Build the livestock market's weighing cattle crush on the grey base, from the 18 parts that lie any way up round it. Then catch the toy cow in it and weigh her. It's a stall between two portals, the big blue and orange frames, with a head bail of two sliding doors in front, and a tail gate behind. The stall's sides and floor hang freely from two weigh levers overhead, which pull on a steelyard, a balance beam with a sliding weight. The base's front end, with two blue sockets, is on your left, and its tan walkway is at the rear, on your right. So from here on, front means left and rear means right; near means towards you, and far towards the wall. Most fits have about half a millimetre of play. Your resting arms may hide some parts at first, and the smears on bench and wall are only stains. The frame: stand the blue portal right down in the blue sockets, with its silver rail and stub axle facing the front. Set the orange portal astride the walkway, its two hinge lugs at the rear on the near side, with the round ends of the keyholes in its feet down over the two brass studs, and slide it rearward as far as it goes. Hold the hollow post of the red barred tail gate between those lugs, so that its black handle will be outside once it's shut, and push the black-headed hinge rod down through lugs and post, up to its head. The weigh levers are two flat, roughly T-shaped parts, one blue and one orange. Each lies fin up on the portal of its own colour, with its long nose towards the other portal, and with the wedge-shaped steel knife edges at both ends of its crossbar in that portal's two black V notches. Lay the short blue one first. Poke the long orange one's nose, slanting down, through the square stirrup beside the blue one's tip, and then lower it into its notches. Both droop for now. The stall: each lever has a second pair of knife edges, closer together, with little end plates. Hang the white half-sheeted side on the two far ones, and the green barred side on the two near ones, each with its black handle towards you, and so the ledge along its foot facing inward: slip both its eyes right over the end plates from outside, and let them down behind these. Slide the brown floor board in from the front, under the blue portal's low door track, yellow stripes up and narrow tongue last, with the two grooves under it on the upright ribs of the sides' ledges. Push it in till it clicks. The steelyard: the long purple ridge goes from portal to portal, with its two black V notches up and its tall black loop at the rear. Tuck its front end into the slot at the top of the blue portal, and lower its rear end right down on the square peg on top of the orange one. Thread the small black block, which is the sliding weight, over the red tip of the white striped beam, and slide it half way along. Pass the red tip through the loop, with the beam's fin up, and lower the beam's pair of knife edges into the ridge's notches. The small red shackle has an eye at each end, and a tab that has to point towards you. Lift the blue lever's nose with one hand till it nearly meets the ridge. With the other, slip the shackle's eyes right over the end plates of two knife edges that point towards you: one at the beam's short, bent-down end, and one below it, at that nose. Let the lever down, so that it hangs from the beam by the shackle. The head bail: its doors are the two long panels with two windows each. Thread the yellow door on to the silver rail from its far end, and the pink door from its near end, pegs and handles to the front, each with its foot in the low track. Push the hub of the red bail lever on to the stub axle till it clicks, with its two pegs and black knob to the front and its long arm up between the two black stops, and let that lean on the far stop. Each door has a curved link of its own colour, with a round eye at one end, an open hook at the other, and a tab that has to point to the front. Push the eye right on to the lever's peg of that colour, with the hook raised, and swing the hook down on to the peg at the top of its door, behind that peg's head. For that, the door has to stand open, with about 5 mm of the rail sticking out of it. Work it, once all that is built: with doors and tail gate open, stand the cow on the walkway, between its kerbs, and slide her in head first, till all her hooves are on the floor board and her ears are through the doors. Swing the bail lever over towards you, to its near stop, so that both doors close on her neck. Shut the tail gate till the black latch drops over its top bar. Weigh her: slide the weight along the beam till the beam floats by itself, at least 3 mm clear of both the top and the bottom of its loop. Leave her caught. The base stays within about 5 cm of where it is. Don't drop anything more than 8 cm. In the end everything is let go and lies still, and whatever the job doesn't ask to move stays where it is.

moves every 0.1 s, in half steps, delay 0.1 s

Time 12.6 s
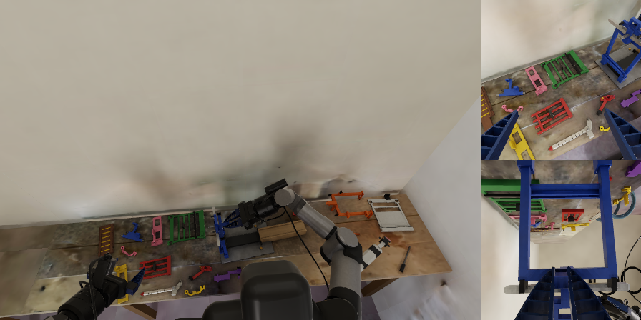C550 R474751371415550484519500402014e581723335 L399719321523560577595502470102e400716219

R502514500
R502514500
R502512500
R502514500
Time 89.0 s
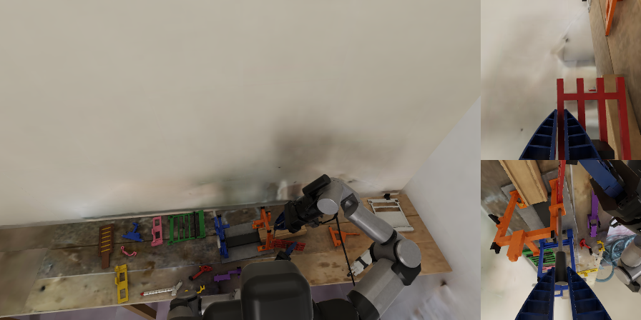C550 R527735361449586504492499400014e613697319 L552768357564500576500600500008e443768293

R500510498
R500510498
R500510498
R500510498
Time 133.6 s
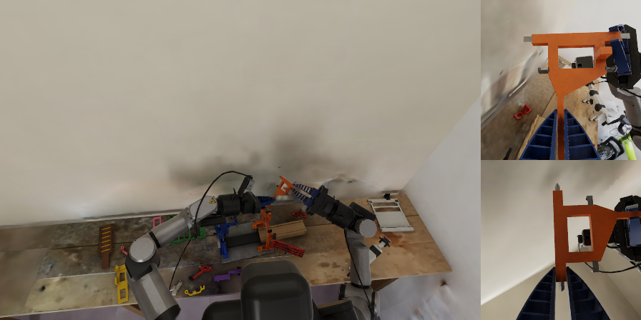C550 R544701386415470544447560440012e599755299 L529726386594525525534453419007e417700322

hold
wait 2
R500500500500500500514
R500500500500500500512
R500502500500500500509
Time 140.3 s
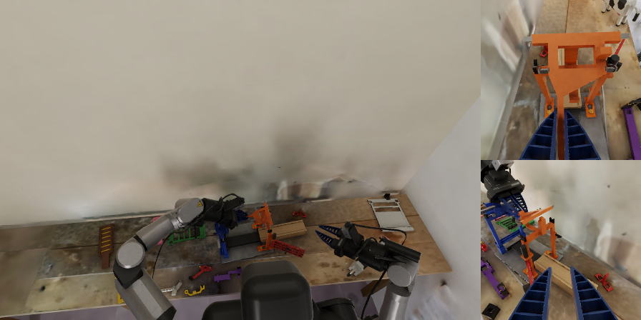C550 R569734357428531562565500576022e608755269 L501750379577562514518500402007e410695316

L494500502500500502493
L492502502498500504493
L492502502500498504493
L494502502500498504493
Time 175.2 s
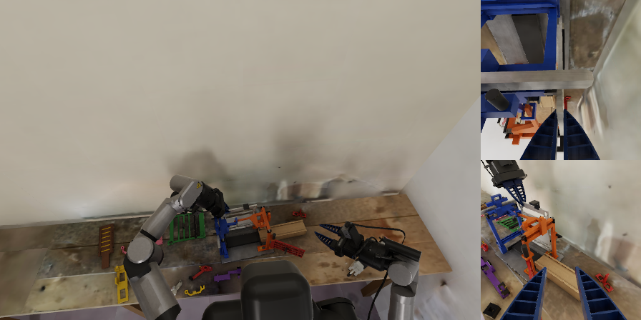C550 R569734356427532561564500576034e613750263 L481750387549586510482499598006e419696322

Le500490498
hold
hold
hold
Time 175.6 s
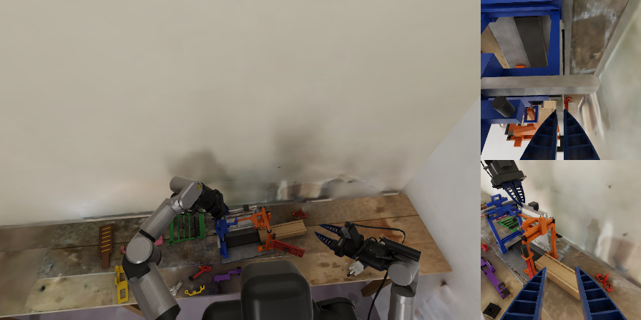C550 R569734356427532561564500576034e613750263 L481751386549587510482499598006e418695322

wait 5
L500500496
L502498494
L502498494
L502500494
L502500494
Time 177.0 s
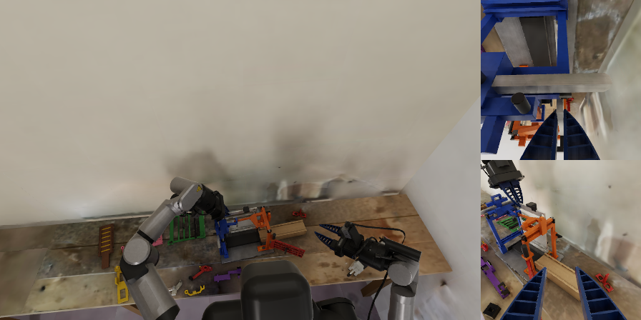C550 R569734356427532561564500576034e613750263 L481751384549587509481500598006e417695321

L502500494
L502502492
L500502496
L500502496
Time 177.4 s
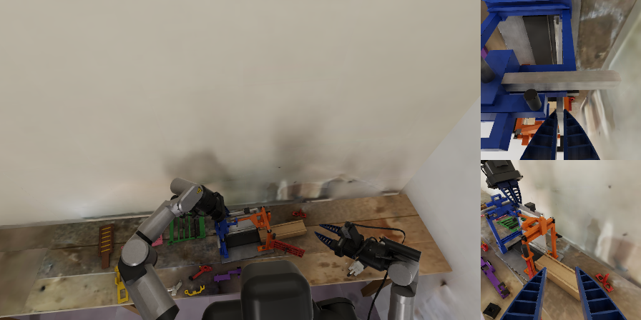C550 R569734356427532561564500576034e613750263 L482750383549587509481500598006e416694320

L500502494
L500504494
L500504494
L500504494
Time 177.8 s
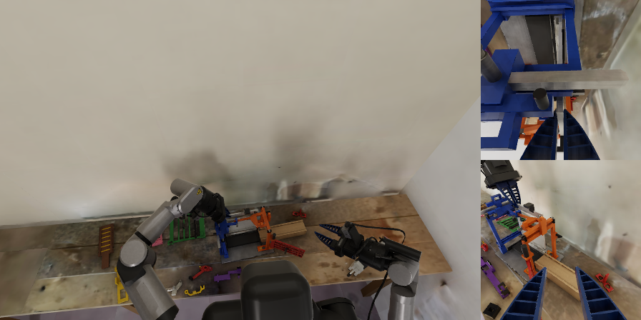C550 R569734356427532561564500576034e613750263 L482750381549587509482500598006e415694319

L498502496
L498506498
L500510500
L500510498
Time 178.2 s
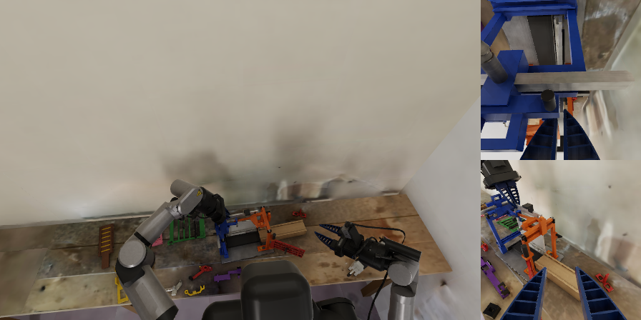C550 R569734356427532561564500576034e613750263 L482751380549587509481500598006e414694319

L500510498
L498508500
L498506500
L500504500
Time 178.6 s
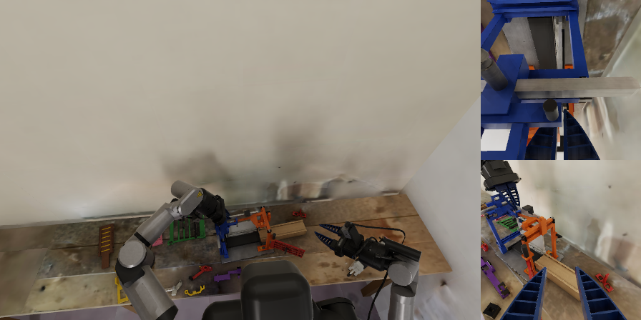C550 R569734356427532561564500576034e613750263 L482752380549587509481500598006e414695319

hold
hold
hold
L498502500500500498514
L500502500500500498508
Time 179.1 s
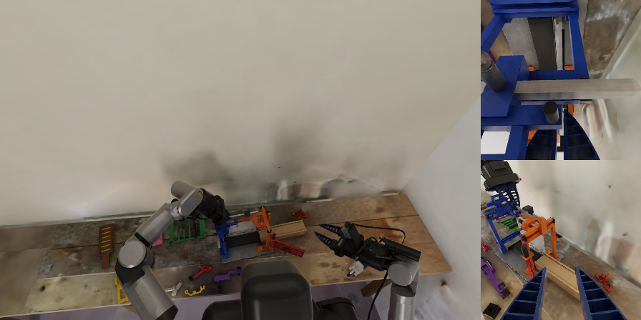C550 R569734356427532561564500576034e613750263 L482752380549587509481500598007e414695319

hold
hold
hold
hold
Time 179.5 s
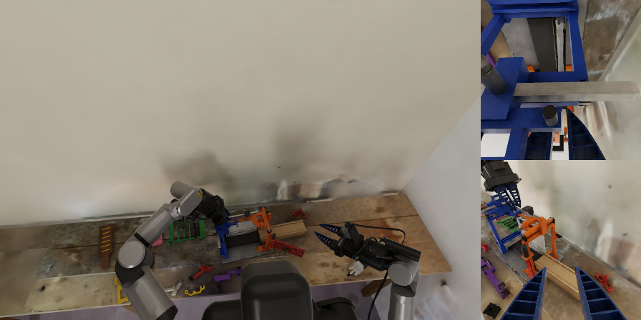C550 R569734356427532561564500576034e613750263 L482752380549587510481500598014e413695318

hold
hold
hold
L494488500
L486476497
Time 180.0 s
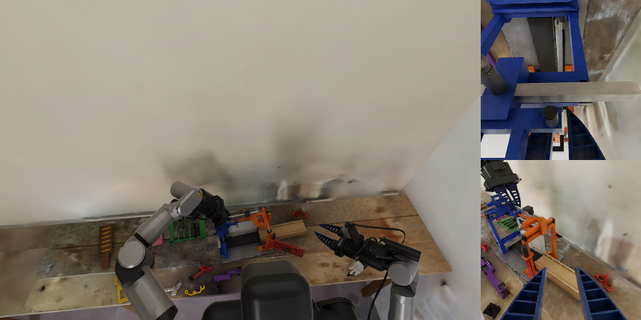C550 R569734356427532561564500576034e613750263 L482752380549586509481500598014e413695318

L476462499
L474454501
L484468503
L494488504
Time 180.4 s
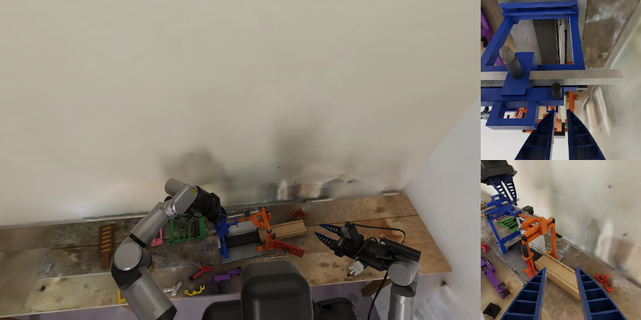C550 R569734356427532561564500576034e613750263 L479746379549586509481500598014e412693317

hold
hold
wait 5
L498494502494490494517
L498488504491480488517
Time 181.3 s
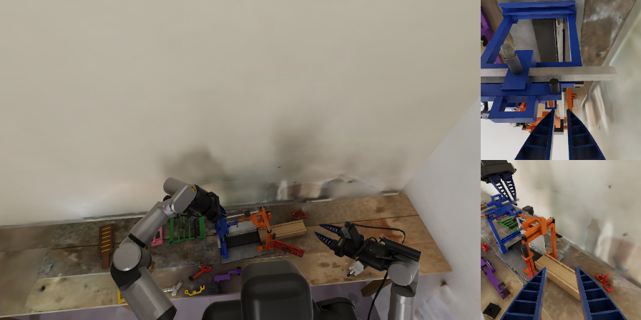C550 R569734356427532561564500576034e613750263 L478744379550586509480501598018e411692316

L496482508487466477509
L494480506482458469500
L488482507480454467500
L486484507478452467500
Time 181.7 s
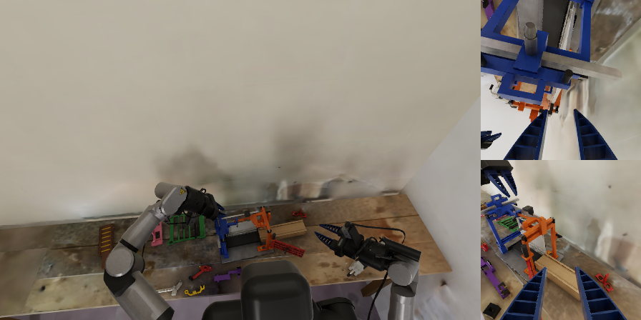C550 R569734356427532561564500576034e613750263 L477740381562577515457518588030e406693312

L482488507478452465500
L480492509478452465500
L474498509478452465500
L474498509478452465500
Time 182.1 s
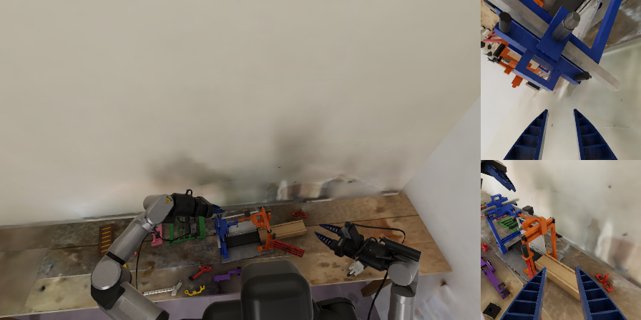C550 R569734356427532561564500576034e613750263 L473737384573562529437545563030e398695303

L468504508476452465500
L468508506478454463500
L464514506478454463500
L464516506476454463500
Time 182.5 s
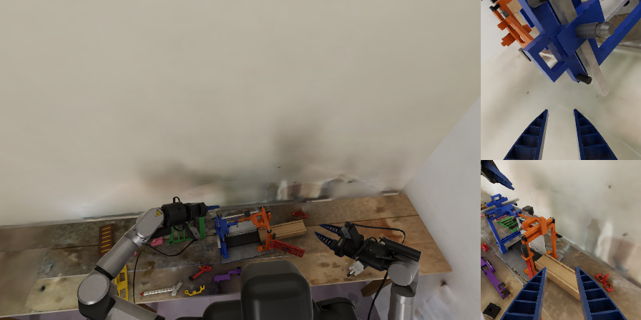C550 R569734356427532561564500576034e613750263 L467736386575548546436570531030e391696293

L462518506476454463500
L462522504476456461500
L460526502476456461500
L460530502476458461500
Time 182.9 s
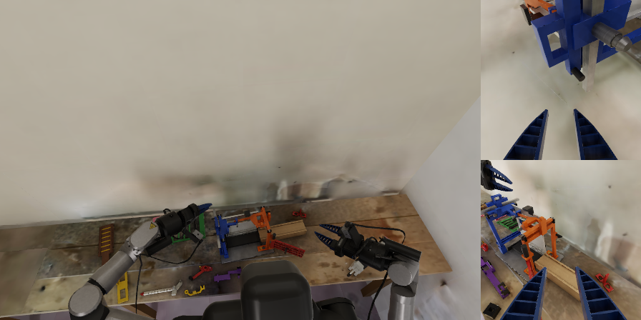C550 R569734356427532561564500576034e613750263 L459739389568536564455589498030e388697284

L464528500478464465500
L468528498482468469500
L470528498483470471500
L472530497482470469500
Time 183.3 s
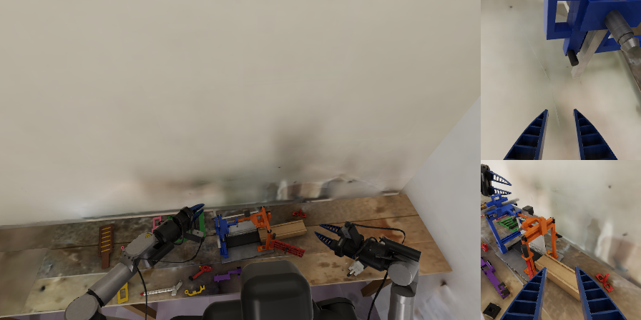C550 R569734356427532561564500576034e613750263 L451743389557530576482595476030e386703278

L468532496482466465500
L464536496480462461500
L458544492478460457500
L458544492478458455500
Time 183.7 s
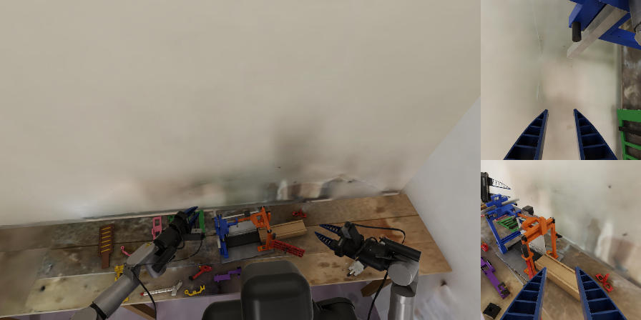C550 R569734356427532561564500576034e613750263 L443750389544528586515592463030e385714272

L458548490476458453500
L463546488478460455500e513554473
L463550488478460455500e515550477
L465550486478460457500
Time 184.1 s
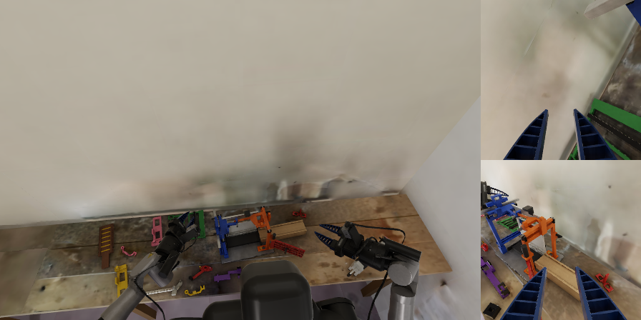C550 R569734356427532561564500576034e613750263 L434759388526531592556573460030e387728265

L467552484476458455500
L471552485476460455500
L473554485476460457500
L473556485476458457500
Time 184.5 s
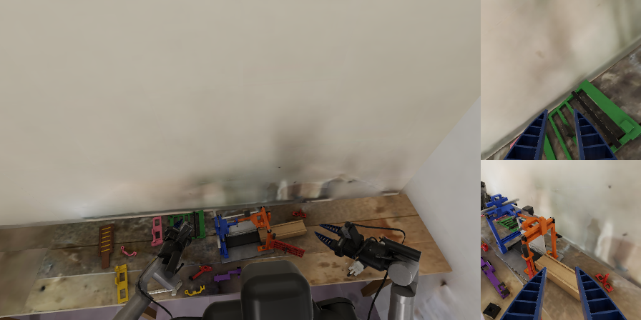C550 R569734356427532561564500576034e613750263 L427771385509542590586543471030e392738263

L479554489476458459500
L478552493474460461500
L482550497474460463500e516522539
L484546503472460467500
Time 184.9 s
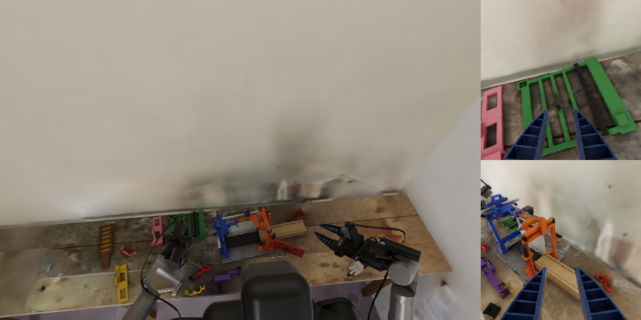C550 R569734356427532561564500576034e613750263 L421783382497558581599511496030e397747266

L494536508477470477500
L498522510485478483500
L502512506493490490500
L502502504
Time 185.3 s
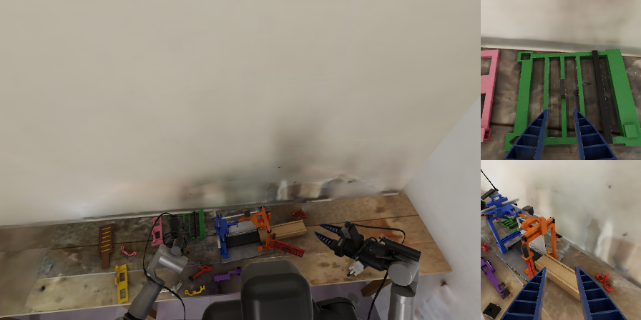C550 R569734356427532561564500576034e613750263 L419790383492570571599496515030e400749274

hold
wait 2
L499514514
L499528528500500502500
L500532530
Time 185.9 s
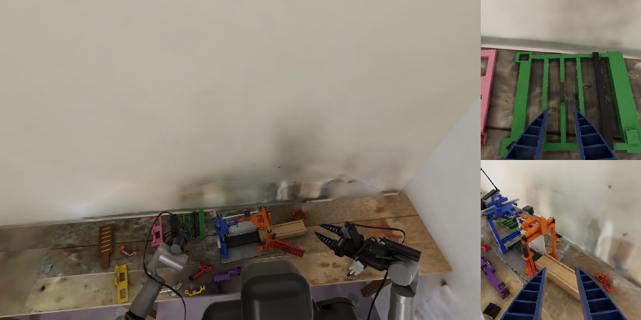C550 R569734356427532561564500576034e613750263 L419792385492571570599496516030e401750276

L500530530
L499524524
L499518516
L500508508
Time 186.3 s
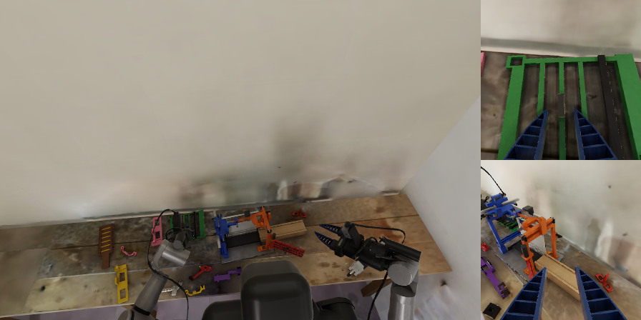C550 R569734356427532561564500576034e613750263 L419797391491571570599496516030e404752280

hold
hold
hold
L502500500500500500470
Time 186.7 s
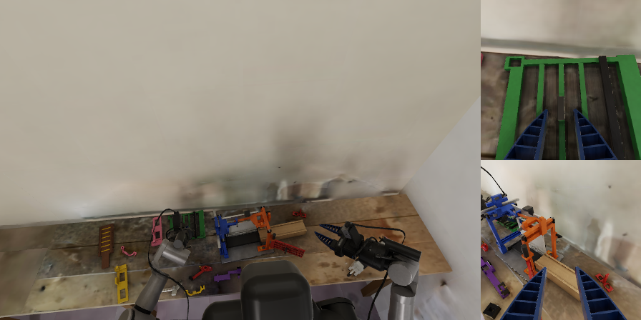C550 R569734356427532561564500576034e613750263 L419798391491571570599496516030e404752280

L500500500500500500470
L500500500500500500484
L500500500500500500494
L500500500500500500494
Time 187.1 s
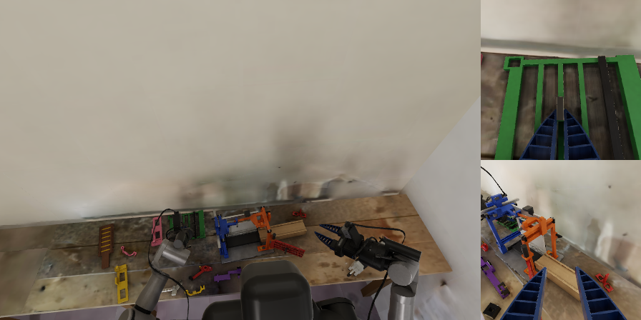C550 R569734356427532561564500576034e613750263 L419798391492571570599496516007e404752281

L500500500500500500494
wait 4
L500482500
L500464500
L494446494
L491440488
L484426469
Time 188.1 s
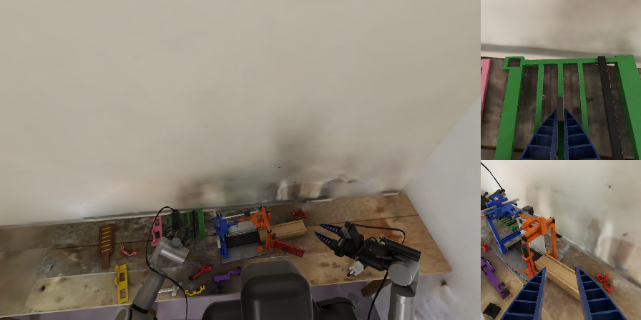C550 R569734356427532561564500576034e613750263 L418791390492571570599496516007e402749280

L480412453
L477402439504502504494
L477402431504502504494
L477432447517516521494
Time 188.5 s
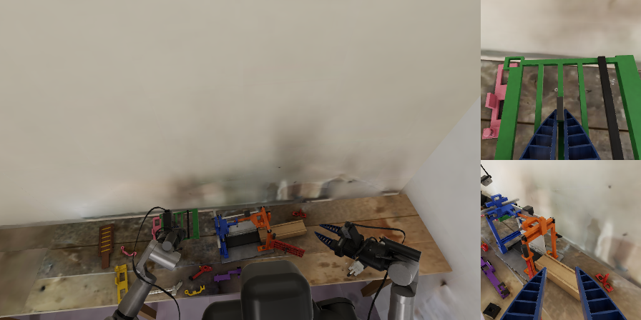C550 R569734356427532561564500576034e613750263 L415773379492570571599497515007e395741273

L473454471532532538494
L478478469532534540494
L478478469532530540494
L486482465530528538494
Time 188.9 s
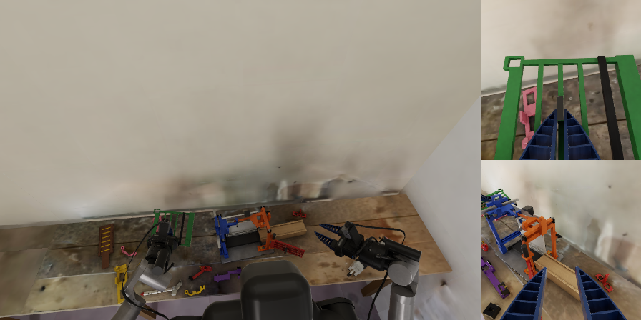C550 R569734356427532561564500576034e613750263 L411762374494550586598521495007e392736254

L488480465530526536494e521484409
L492482466530524534494
L492486466528522535494
L496486464530522534494
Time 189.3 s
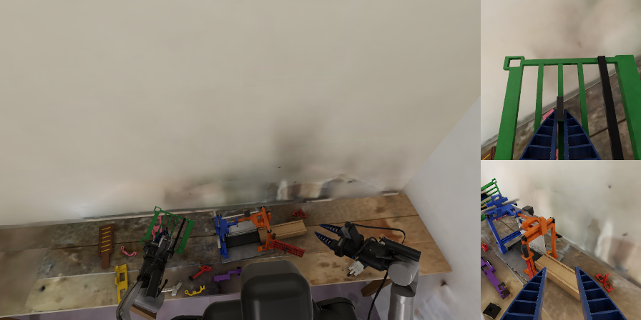C550 R569734356427532561564500576034e613750263 L410757368502527596586549484007e396735236

L500484462530522534494
L506484460530520536493
L510482458534520536494
L520482453536522536494
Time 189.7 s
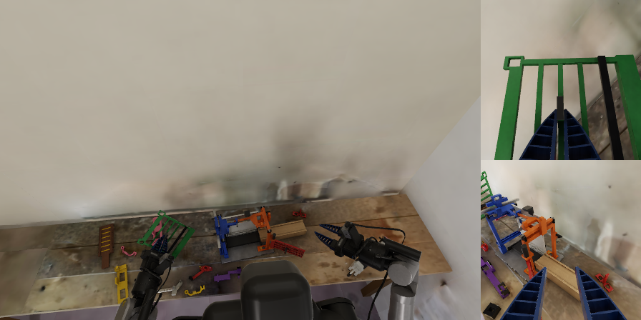C550 R569734356427532561564500576034e613750263 L412752360515505599566574486007e403737226

L527484449536522538494
L543484444538522540494
L553484441540522542494
L577486438540524542494e551540491
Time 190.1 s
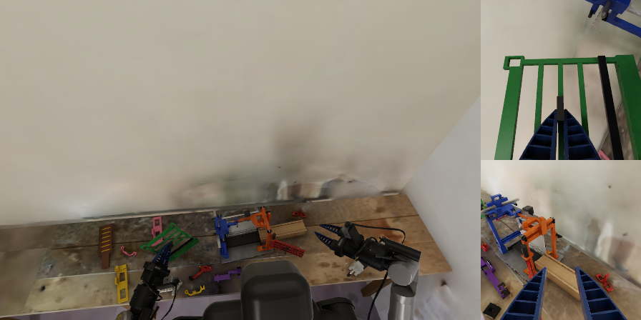C550 R569734356427532561564500576034e613750263 L421748349534485593539592501007e412743221

L595490439540522542494e551538491
L603494447534518536494
L606500457525514529494
L608506463517512525494
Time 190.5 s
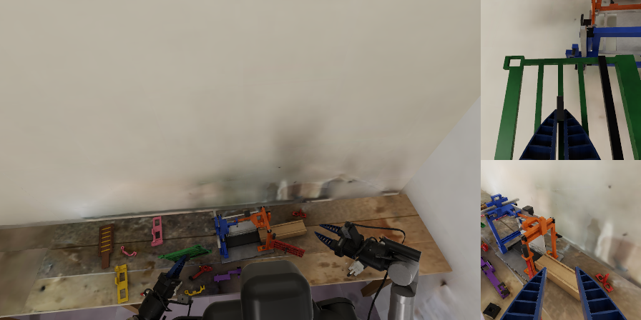C550 R569734356427532561564500576034e613750263 L441747337554475581512597522007e421749219

L608508467513510523494
L613512476507506518494
L621518482501504516494
L626520502494504510494
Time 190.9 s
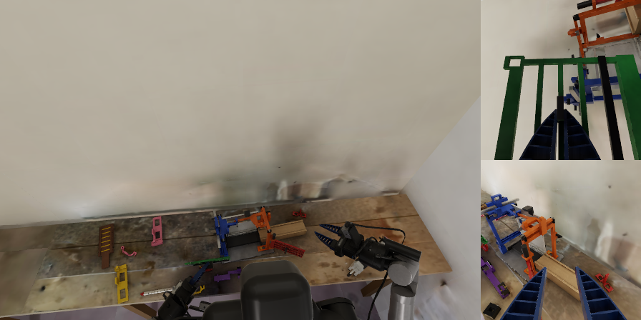C550 R569734356427532561564500576034e613750263 L464750331562479575497596529007e427750216

L625522522490502505494
L606520533484498501494e501528528
L588522536480496497494e482528541
L566524549478494493494
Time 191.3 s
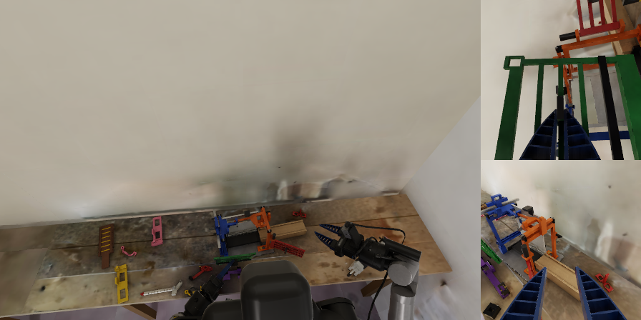C550 R569734356427532561564500576034e613750263 L487757337562491578492598518007e428754219

L553530559477494489494
L542536544482496491494
L537540526488498493494
L516530533492498496494
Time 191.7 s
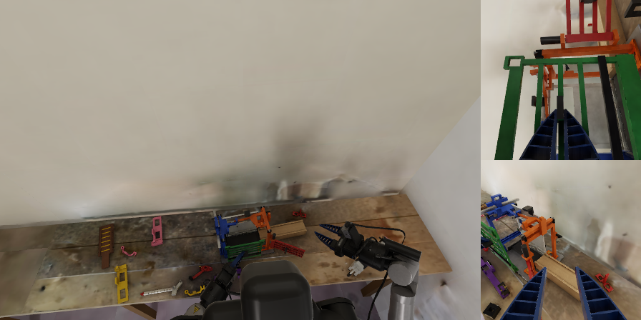C550 R569734356427532561564500576034e613750263 L496765347557499582498600502007e419760234

L500514542
L492506546
L490506544
L495502526
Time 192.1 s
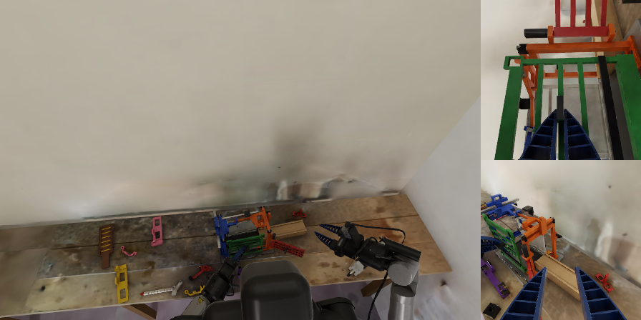C550 R569734356427532561564500576034e613750263 L497769355557500582500600500007e419763243

L498498510
hold
hold
hold
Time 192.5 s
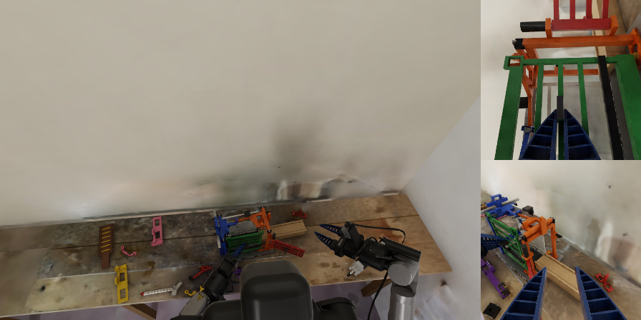C550 R569734356427532561564500576034e613750263 L496769357557500582499600500007e418764246

hold
L498500502
L498498506
L498498508
L498500508
L498502506
L498500506
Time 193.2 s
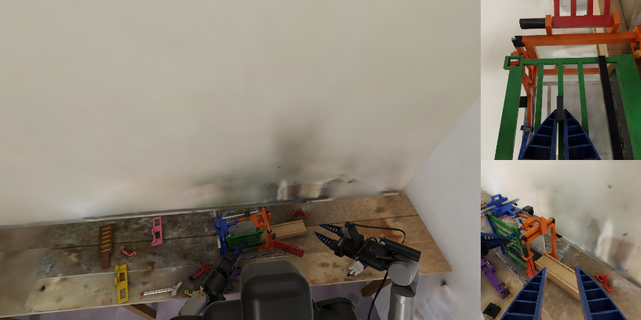C550 R569734356427532561564500576034e613750263 L496769358557500582500600500007e417764247

L498500506
L498500508
L498500508
L498498508
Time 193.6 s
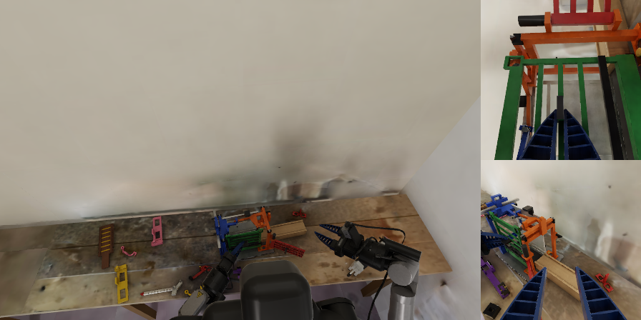C550 R569734356427532561564500576034e613750263 L495769360557500582500600500007e417764248

L498500508
L500500506
L500502506
L498502508
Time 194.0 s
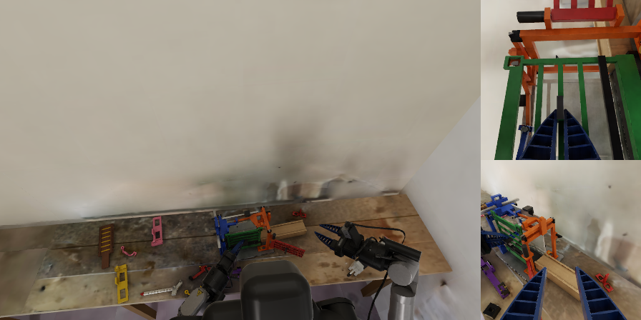C550 R569734356427532561564500576034e613750263 L495769361557500582499600500007e417764250

L498500506
L500500504
L500506502
L500506502
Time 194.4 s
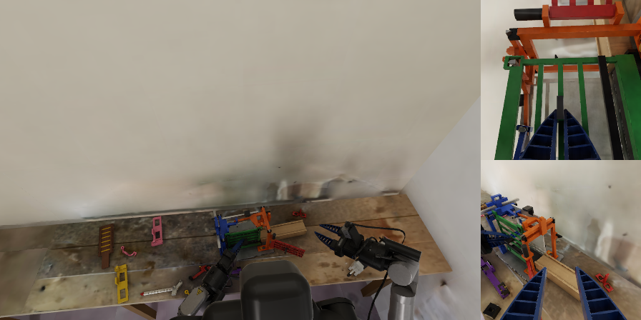C550 R569734356427532561564500576034e613750263 L495769362557500582499600500007e417764251

L498508502
L498506502
hold
hold
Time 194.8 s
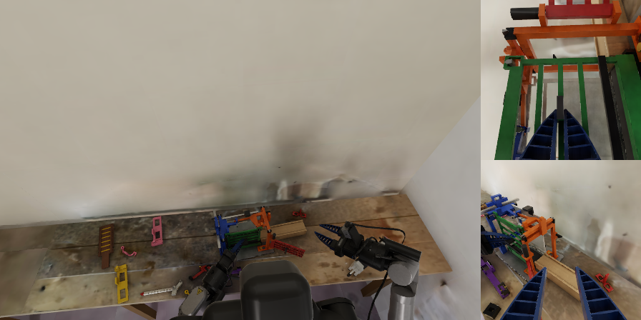C550 R569734356427532561564500576034e613750263 L495770362557500582500600500007e418765250

hold
hold
L500500500500498498514
L500500500500500498508
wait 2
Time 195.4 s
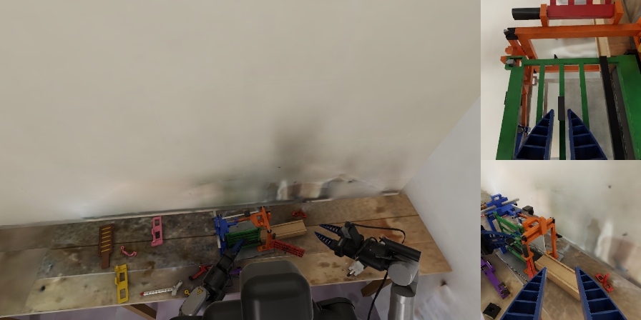C550 R569734356427532561564500576034e613750263 L495770362557500582500600500016e419765249

hold
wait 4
L493500490
L485500477
L478500465
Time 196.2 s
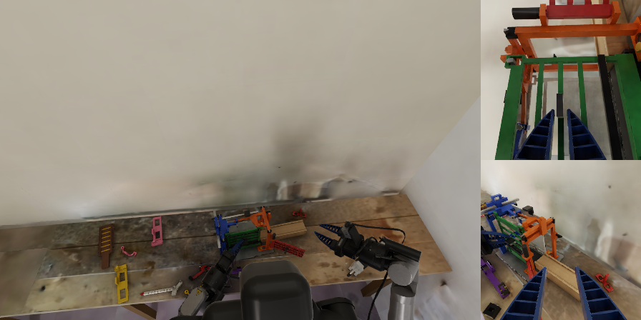C550 R569734356427532561564500576034e613750263 L494770361557500582501600500015e419765247

L472500459
L481500475
L492500494
hold
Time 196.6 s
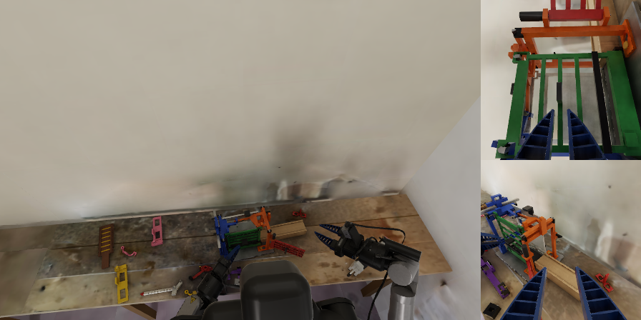C550 R569734356427532561564500576034e613750263 L490771355557500582501600500015e421763238

hold
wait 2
L477500481498498500540
L454502464496496498540
L422506450490494496540
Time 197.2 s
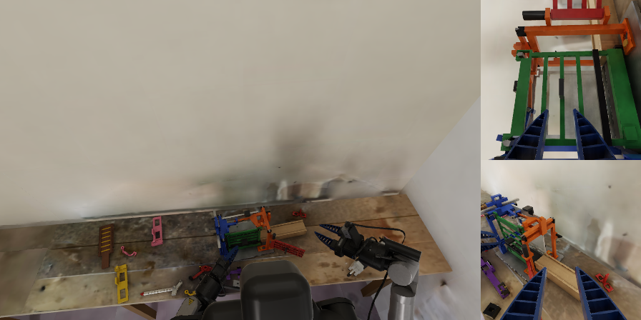C550 R569734356427532561564500576034e613750263 L487770353556500583501600499039e421761234

L399506443488492493540
L385500468477482487533
L380492498465472480516
L383496520467472476500
